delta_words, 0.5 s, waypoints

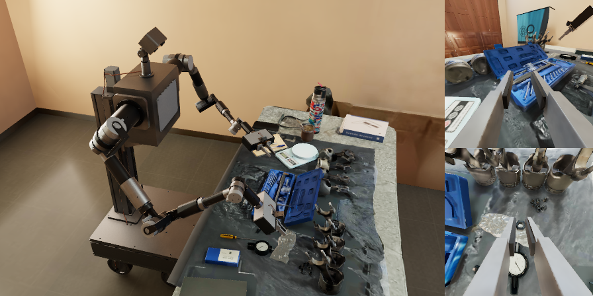R 241 1173 1131, 63 78 -8, -13 0 -99, 11. L 251 1191 1688, 51 17 -84, -86 0 -52, 23. Base. Head 0 43. Camera 1304, 0 56 83, 100 0 0

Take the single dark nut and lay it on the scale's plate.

R right 50 down 5 away 239 tipaway 6 ccw 17 tipright 2 close 5 L right 0 tipaway 0 open 1 B500500502 E500499
